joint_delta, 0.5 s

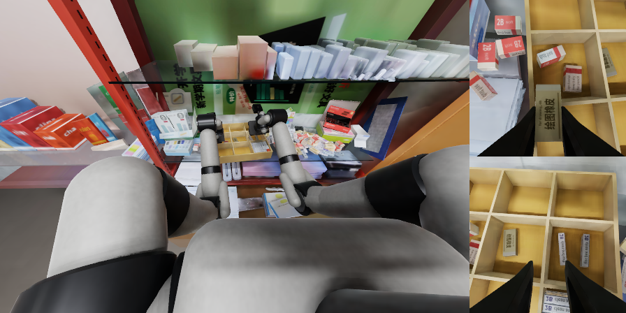R joints -14 -10 -10 -102 4 73 0, 660 -35 111, 67 24 -70, 26 -96 -9, 30. L joints -4 -14 1 -119 -16 88 -8, 606 158 91, 62 -4 -78, 6 -99 9, 23. Torso joints 539. Base. Camera 63 60 532, 69 0 -72, 0 -100 0

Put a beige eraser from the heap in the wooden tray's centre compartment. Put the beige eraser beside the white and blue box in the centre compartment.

R548548517395488538481499 L417492498627525494456494 B500500500
